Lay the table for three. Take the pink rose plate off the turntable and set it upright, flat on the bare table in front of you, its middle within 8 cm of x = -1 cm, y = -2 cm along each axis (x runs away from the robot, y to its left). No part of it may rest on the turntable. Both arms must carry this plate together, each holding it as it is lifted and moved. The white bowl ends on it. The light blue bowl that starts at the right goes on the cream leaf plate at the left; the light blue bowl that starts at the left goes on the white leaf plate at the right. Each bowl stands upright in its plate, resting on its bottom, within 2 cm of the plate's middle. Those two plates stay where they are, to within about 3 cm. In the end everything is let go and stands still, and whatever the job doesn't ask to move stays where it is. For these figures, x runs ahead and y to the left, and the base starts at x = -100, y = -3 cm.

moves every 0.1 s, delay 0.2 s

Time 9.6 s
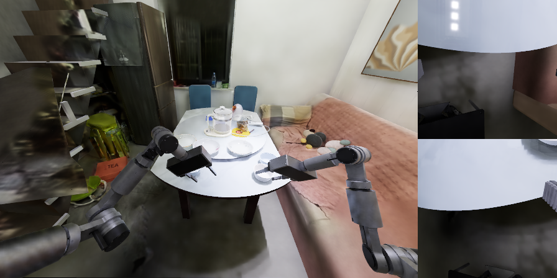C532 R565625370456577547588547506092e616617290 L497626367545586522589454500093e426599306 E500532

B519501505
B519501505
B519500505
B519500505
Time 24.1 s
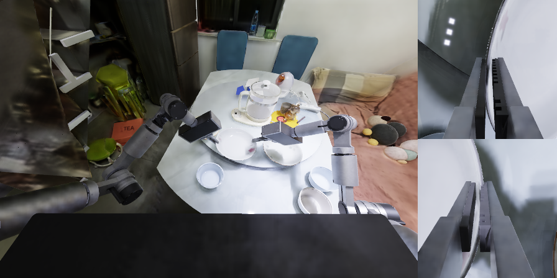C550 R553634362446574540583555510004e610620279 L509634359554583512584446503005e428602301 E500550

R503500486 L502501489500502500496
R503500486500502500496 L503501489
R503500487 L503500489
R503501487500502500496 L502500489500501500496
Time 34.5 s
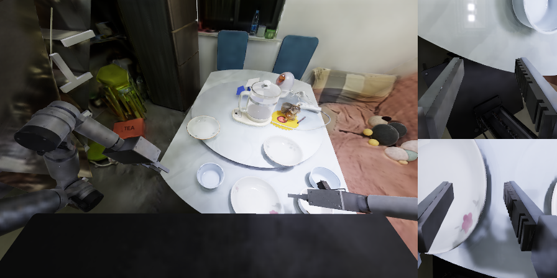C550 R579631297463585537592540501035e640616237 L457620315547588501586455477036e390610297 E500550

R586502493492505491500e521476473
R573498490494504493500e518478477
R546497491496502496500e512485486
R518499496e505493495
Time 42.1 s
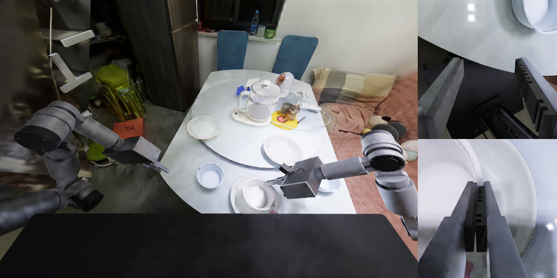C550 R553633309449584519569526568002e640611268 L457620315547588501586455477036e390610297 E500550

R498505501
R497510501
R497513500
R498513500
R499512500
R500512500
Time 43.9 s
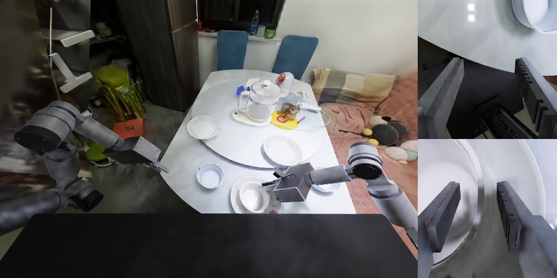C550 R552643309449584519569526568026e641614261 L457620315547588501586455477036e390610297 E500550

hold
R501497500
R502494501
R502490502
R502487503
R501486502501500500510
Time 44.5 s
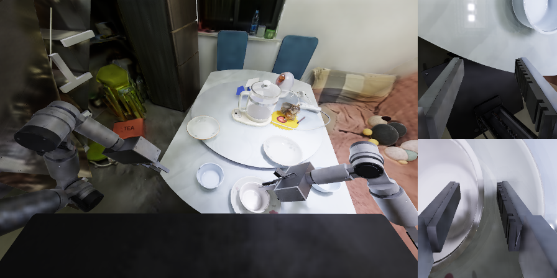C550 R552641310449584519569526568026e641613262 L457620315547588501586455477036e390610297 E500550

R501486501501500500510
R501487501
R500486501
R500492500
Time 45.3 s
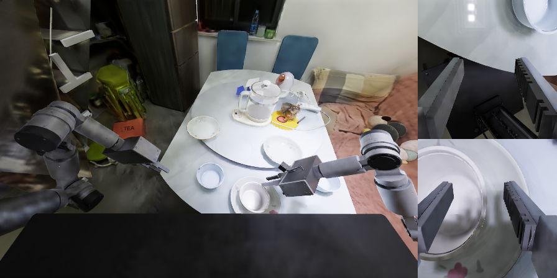C550 R553633311449584520569526568036e640611268 L457620315547588501586455477036e390610297 E500550

R506497509500501501500e500501498
R514496516500502502500e501503492
R522495522501503503500e503504487
R531494527501504504500e504504483
R540494529502505505500e505504480
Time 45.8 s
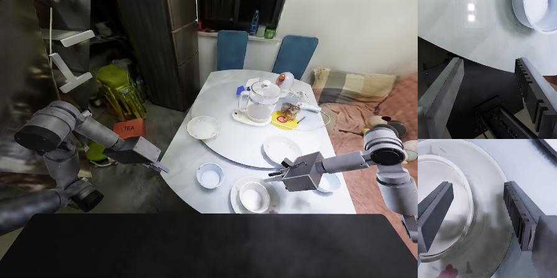C550 R558631317447582522569527567036e640612265 L457620315547588501586455477036e390610297 E500550

R549496529502505506500e505503477
R557498527502506505500e506502476
R564500522503507505500e506501475
R569501517504506505500e507500474
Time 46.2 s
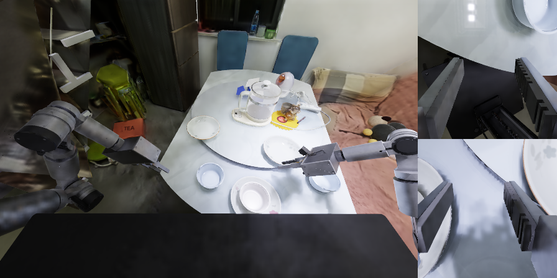C550 R578629329443577529572530563036e642613256 L457620315547588501586455477036e390610297 E500550

R571503511505506504500e507498475
R570503505505507503500e507497476
R567504500505507503500e506496478
R561504496505505502500e506496480
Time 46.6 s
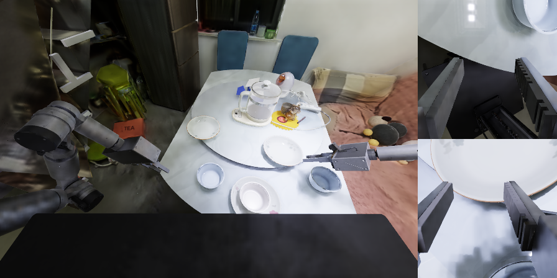C550 R605629335441571539575529559036e645612248 L457620315547588501586455477036e390610297 E500550

R553504493505505501500e506495483
R544502492504504501500e504496486
R532502493503503501500e503497490
R518501496e502498494
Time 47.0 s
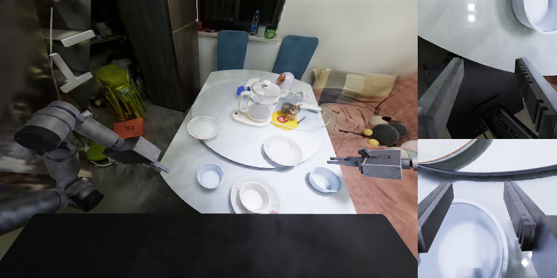C550 R631631332443566549579527555036e647611240 L457620315547588501586455477036e390610297 E500550

R506501498e501499497
hold
hold
hold
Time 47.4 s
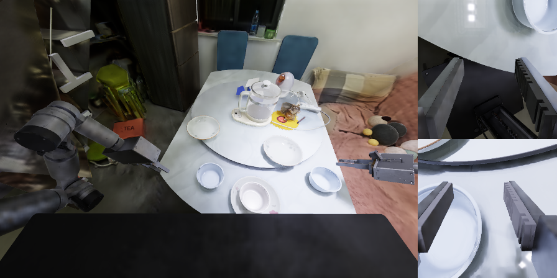C550 R636631331444565551579526555036e647610237 L457620315547588501586455477036e390610297 E500550

hold
R498513497e495505494
R493539492e484514483
R491545489e482516481
R494524493e490508489
R499505498
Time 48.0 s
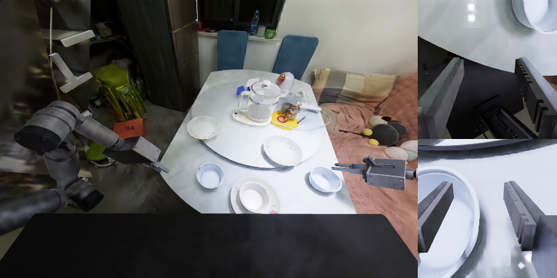C550 R633643328443565550579526555036e645613234 L457620315547588501586455477036e390610297 E500550

hold
hold
hold
R500500501500500500464
R500500500500500500464
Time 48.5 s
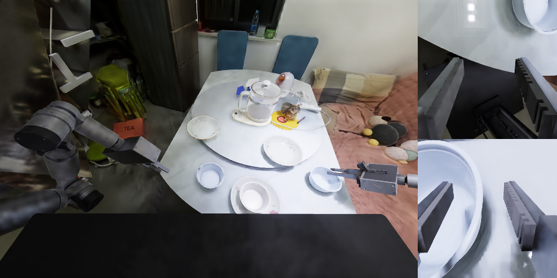C550 R633645328443565550579527555036e643614232 L457620315547588501586455477036e390610297 E500550

R500500500500500500474
R500500500500500500488
hold
hold
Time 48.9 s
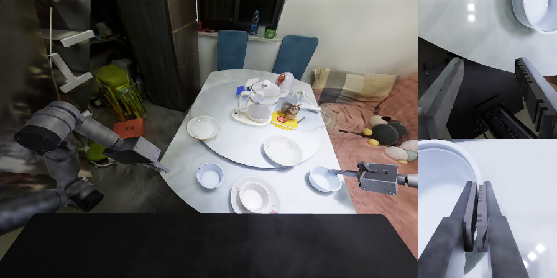C550 R633645328443565550579527555002e643614232 L457620315547588501586455477036e390610297 E500550

hold
R500497500
R500493500
R500489500
R500487500
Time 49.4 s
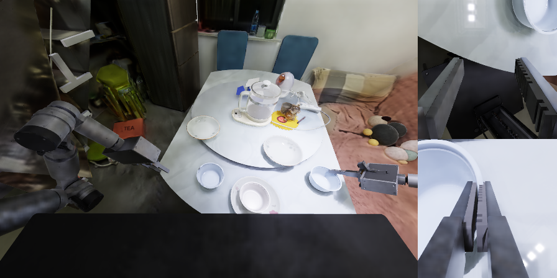C550 R633643328444565551579526555002e643614232 L457620315547588501586455477036e390610297 E500550

R500492500
R500492500
R500488500
R500491500
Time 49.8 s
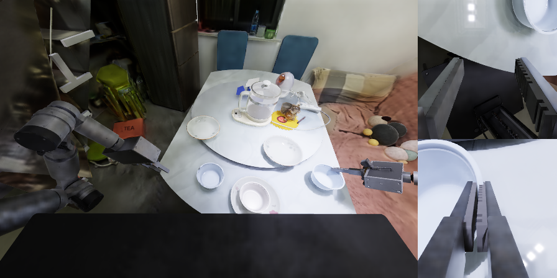C550 R633639328444565551579526555002e644613233 L457620315547588501586455477036e390610297 E500550

R500491500
R500488500
R501492500
R500492500
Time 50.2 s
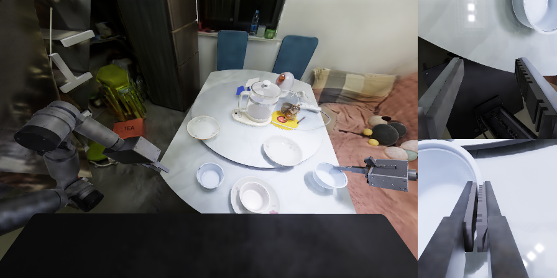C550 R633635328444565551580526555002e646612233 L457620315547588501586455477036e390610297 E500550

R500488500
R500491500
R500491500
R500488500
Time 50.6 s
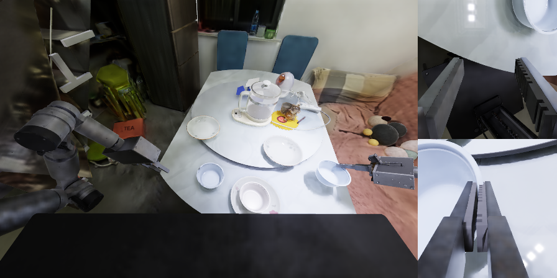C550 R633631328444565551580526555002e647611234 L457620315547588501586455477036e390610297 E500550

R500492500
R501492500
R500488500
R500491500
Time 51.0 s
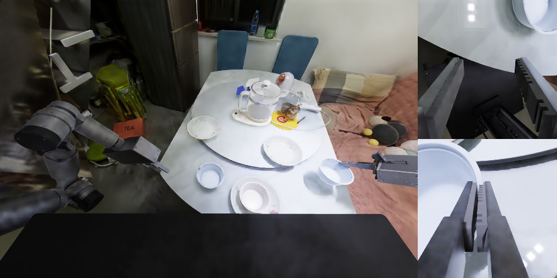C550 R633627328444565551580526555002e648609235 L457620315547588501586455477036e390610297 E500550

R500491500
R500488500
R500492501
R500498500
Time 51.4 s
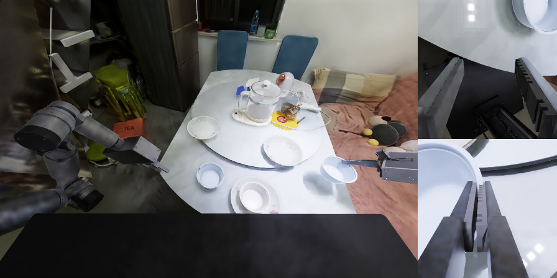C550 R633623328444565551580526555002e649608236 L457620315547588501586455477036e390610297 E500550

hold
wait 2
R492500505e496504506
R469500517498501501498e486514523
R443495532497501502498e474521544
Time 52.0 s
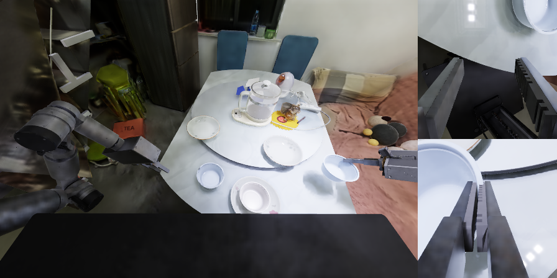C550 R633622329444565551580526554002e648609241 L457620315547588501586455477036e390610297 E500550

R427483543499501501498e466520560
R425470545502503499498e463513566
R435465537504503498498e466504559
R458473523504501499498e477499539
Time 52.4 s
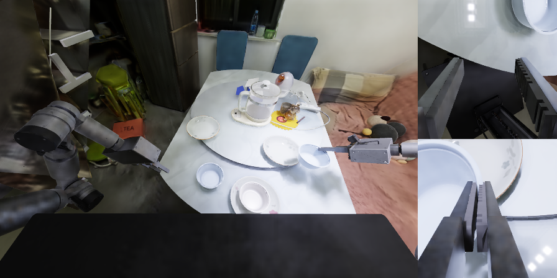C550 R605616345445566551582529550002e638615257 L456620315547588501586455477036e390610296 E500550

R484487509e491498516
R497497502
hold
hold
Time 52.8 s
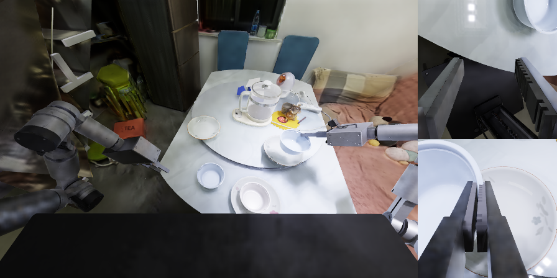C550 R594609351446564554582526551002e631616270 L457620315547588501586455477036e390610297 E500550

hold
R498501505500501501498e497501502
R491503519499504504498e488503509
R480506537498506507498e475505517
R468510552498507510498e463505524
R455514561497508510498e453504528
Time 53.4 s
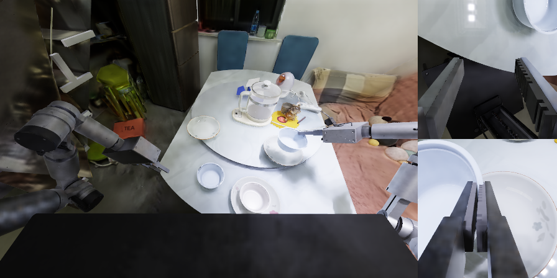C550 R592610356446563555583530547002e626616273 L457620315547588501586455477036e390610297 E500550

R441519564496508509498e444500531
R427521562496506506498e438495531
R414521556496504502498e434489529
R405518546498502497498e433484525
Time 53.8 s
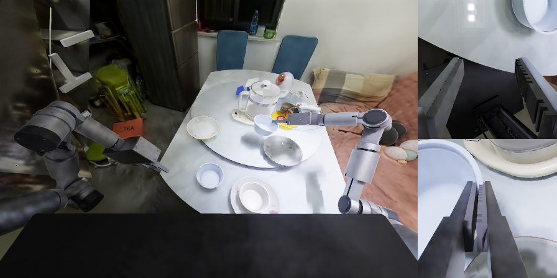C550 R568619386445559559583544534002e603616286 L457620315547588501586455477036e390610297 E500550

R401514534500499494498e435481519
R403508522502497492498e440478513
R411503513504496491498e447478508
R424498505506495491498e457481503
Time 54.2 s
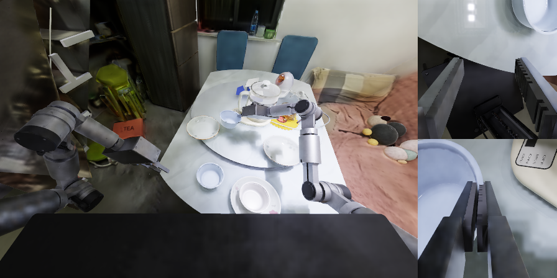C550 R528627402450564558587538532002e578610294 L457620315547588501586455477036e390610297 E500550

R444496501506496493498e468485500
R467496500504497496498e481491500
R487498499e493496501
R497499500
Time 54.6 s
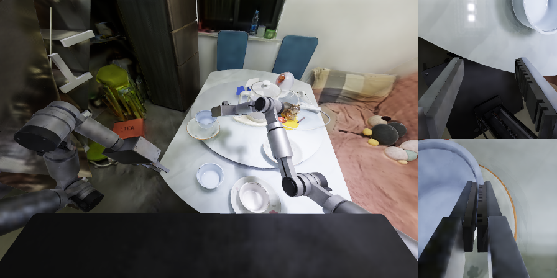C550 R505626403453565560588527539002e564604295 L456620315547588501586455477036e390610297 E500550

hold
hold
hold
hold
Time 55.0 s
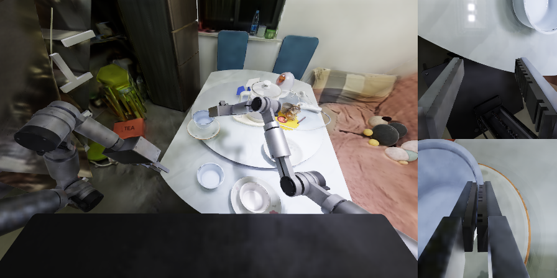C550 R503626403453565560588527540002e562603295 L457620315547588501586455477036e390610297 E500550

R499504498
R498508496
R498511496
R498511497
R499511498
R499512499
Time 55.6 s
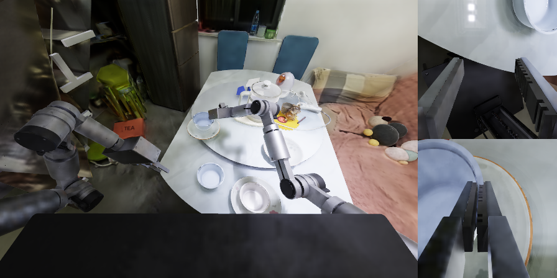C550 R503630402453565560588527540002e562605294 L457620315547588501586455477036e390610297 E500550

R500511500
R500509500
R500506500
R500505500
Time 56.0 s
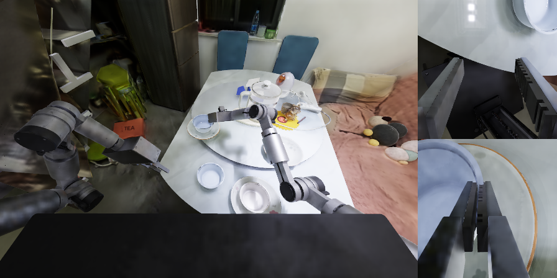C550 R502634402453565560588527540002e562607292 L457620315547588501586455477036e390610297 E500550

R500504500
R500503500
R500502500500500500524
R500501500500500500524
